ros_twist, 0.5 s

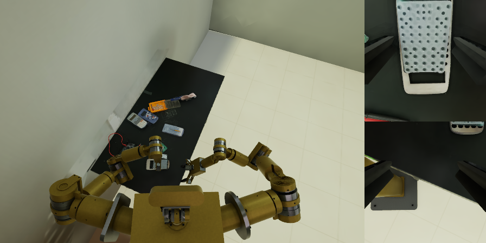R 245 -31 55, 1 50 -86, 100 -2 0, 81. L 333 119 14, 0 2 -100, -100 5 0, 74. Camera -113 -6 1324, 51 -2 -86, -3 -100 1

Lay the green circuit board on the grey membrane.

right_twist: {linear: {x: 0.000, y: 0.000, z: 0.000}, angular: {x: 0.00, y: 0.00, z: 0.00}}
right_gripper: {position: 0.082}
left_twist: {linear: {x: -0.002, y: 0.000, z: 0.001}, angular: {x: 0.00, y: 0.00, z: 0.01}}
left_gripper: {position: 0.077}
